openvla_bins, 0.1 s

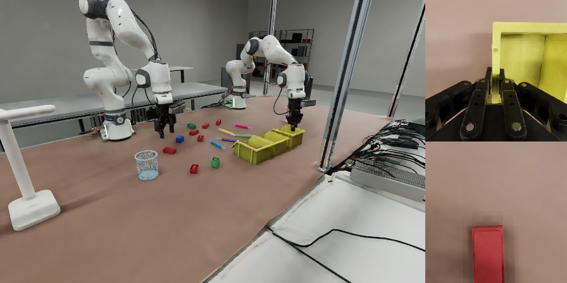R -230 -32 1108, 2 92 39, -40 37 -84, 78. L 464 -72 1261, 4 97 25, -79 18 -59, 10. Camera 505, 0 -92 -40

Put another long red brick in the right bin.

128 137 132 128 128 128 234 128 128 128 128 128 128 1
